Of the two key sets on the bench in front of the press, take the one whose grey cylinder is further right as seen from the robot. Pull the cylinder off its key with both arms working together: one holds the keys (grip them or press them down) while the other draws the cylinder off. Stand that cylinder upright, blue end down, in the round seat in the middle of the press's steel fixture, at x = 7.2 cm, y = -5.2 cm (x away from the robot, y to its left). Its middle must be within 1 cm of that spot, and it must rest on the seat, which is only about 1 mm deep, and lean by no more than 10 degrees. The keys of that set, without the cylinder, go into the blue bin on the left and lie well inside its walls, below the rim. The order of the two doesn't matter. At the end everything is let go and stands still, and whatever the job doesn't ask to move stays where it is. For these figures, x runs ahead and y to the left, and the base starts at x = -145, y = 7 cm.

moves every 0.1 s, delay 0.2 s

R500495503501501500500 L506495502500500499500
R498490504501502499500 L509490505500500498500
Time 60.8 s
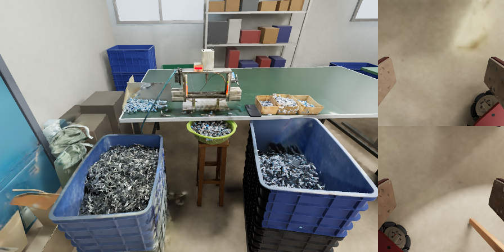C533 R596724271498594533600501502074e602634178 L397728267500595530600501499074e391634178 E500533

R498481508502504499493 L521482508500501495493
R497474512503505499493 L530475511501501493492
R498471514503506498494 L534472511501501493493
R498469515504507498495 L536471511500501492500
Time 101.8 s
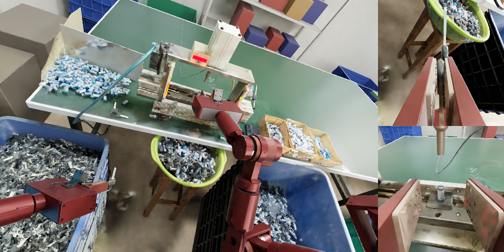C547 R546600374489532594599501511032e572629260 L480636296565557551576446463005e403617196 E466556

L487520497500500506496e496502494
L453568485498499520496e485505479
L414613465494500534496e474506464
L393626444491503541496e470505455
L435571462494503524496e482502473
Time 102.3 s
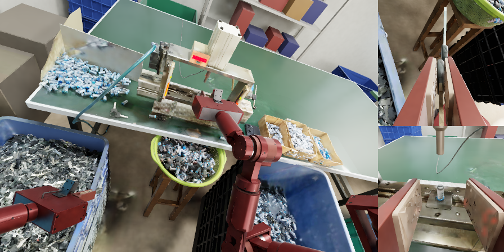C547 R546600374489532594599501511032e572629260 L461663289546574548588468464005e399618190 E466556

L445551463495504519496e486500477
L447548463495505519496e487500477
L473524479497502509496e494500488
L495503497
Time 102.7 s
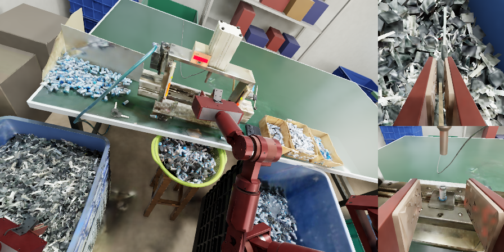C547 R546600374489532594599501511032e572629260 L432693270518591538592498460005e391619179 E466556

hold
hold
hold
L500501500
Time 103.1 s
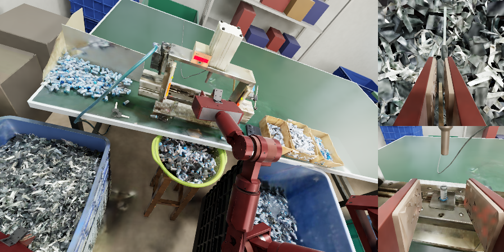C547 R546600374489532594599501511032e572629260 L431694270517591538591500459005e390619176 E466556

L500502501
L500502501
L500502501499500500496
hold
L500501500
L500503500
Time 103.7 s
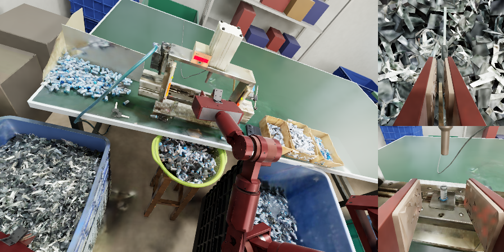C547 R546600374489532594599501511032e572629260 L431694270517591538592499460005e390619177 E466556

L500503500
L501503499
L500503500
L500503500
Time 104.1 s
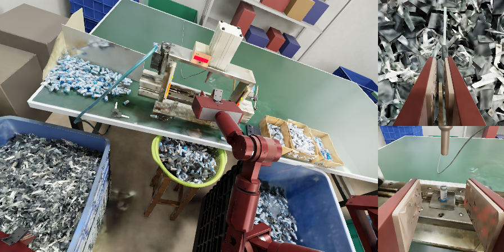C547 R546600374489532594599501511032e572629260 L431695270517591538592499460005e390619177 E466556

L500502500
L501502500
L500500500
L500500500
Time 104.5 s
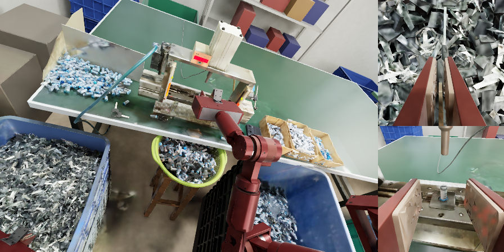C547 R546600374489532594599501511032e572629260 L431696270517591538592500460005e391619177 E466556

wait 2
L500500500500500500536
L500499500500500500536
L500495500500500500515
L500492500
L500479501
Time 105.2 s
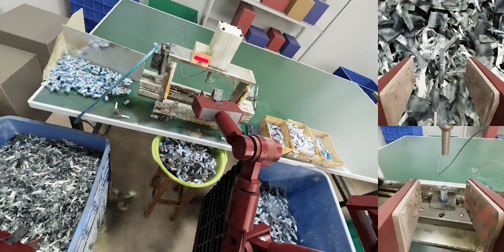C547 R546600374489532594599501511032e572629260 L431695270517591538591499459040e390619177 E466556

L500468500
L500459501
L499454501
L499456501
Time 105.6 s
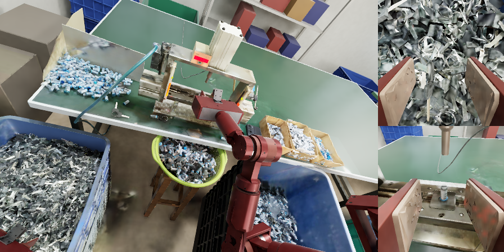C547 R546600374489532594599501511032e572629260 L432683270517591538591499459040e388617178 E466556

L499461501
L499479501
L500495501
hold
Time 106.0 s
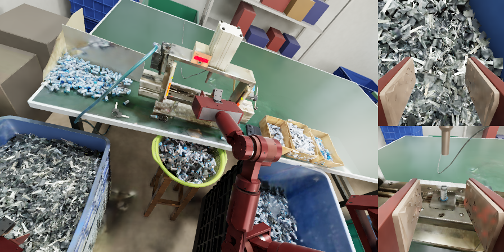C547 R546600374489532594599501511032e572629260 L431667271517591538591500459040e384615180 E466556

hold
hold
hold
hold
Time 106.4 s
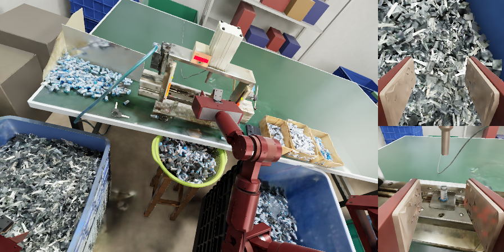C547 R546600374489532594599501511032e572629260 L431667270517591538591500459040e384614181 E466556

hold
hold
hold
hold
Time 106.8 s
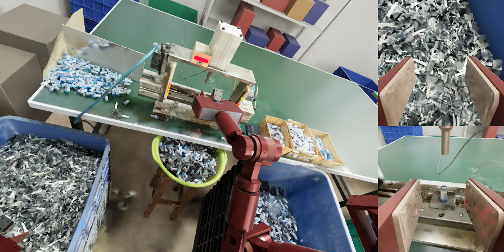C547 R546600374489532594599501511032e572629260 L431667270517591538591500459040e384614181 E466556

hold
hold
hold
hold
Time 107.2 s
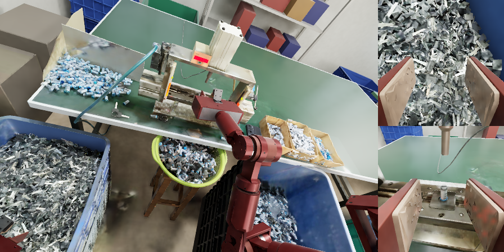C547 R546600374489532594599501511032e572629260 L431667270517591538591500459040e384614181 E466556

done
